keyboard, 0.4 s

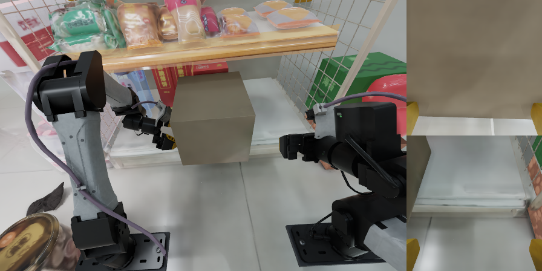R 244 359 318, -2 56 83, 100 -1 3, 94. L -132 435 461, 91 42 1, 3 -2 -100, 94. Camera 481, -7 70 71, 100 9 0

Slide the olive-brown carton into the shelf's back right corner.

R> x1
